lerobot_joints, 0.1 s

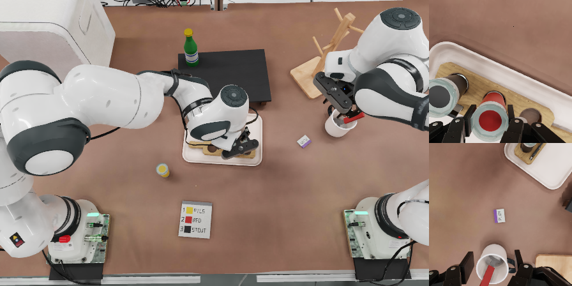R joints 33 -31 -1 -151 -1 120 -90, 307 -335 262, 1 0 -100, 83 56 0, 58. L joints -51 28 -14 -115 9 142 90, 261 -19 62, -1 2 -100, -36 93 2, 44. Camera -96 26 1037, 35 1 -94, -1 -100 -2
{"right_j1.pos": 32.6, "right_j2.pos": -31.2, "right_j3.pos": -1.0, "right_j4.pos": -151.4, "right_j5.pos": -0.9, "right_j6.pos": 119.5, "right_j7.pos": -89.9, "right_grip.pos": 66, "left_j1.pos": -51.3, "left_j2.pos": 28.3, "left_j3.pos": -13.7, "left_j4.pos": -115.5, "left_j5.pos": 8.8, "left_j6.pos": 142.3, "left_j7.pos": 89.7, "left_grip.pos": 50}

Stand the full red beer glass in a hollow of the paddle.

{"right_j1.pos": 32.6, "right_j2.pos": -31.2, "right_j3.pos": -1.0, "right_j4.pos": -151.4, "right_j5.pos": -0.9, "right_j6.pos": 119.5, "right_j7.pos": -89.9, "right_grip.pos": 66, "left_j1.pos": -51.1, "left_j2.pos": 28.7, "left_j3.pos": -13.7, "left_j4.pos": -115.6, "left_j5.pos": 8.5, "left_j6.pos": 143.0, "left_j7.pos": 89.7, "left_grip.pos": 10}
